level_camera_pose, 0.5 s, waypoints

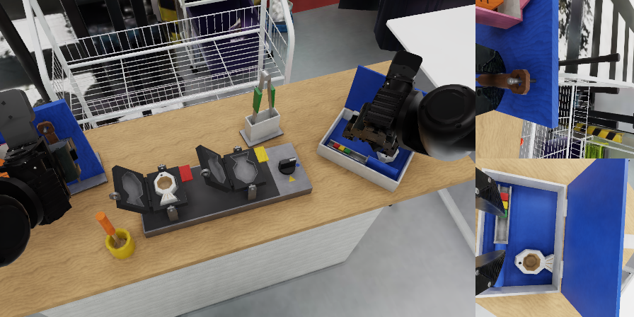R 286 657 484, 21 91 37, 86 0 -50, 48. L -342 569 416, -33 60 73, 91 0 42, 16. Camera 835, 0 83 56, 100 0 0
R572664371521591537586500450048 L414642354467560573591500542016

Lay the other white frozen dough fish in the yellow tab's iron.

R588670375524591533580501439048 L414642354467560573591500542000
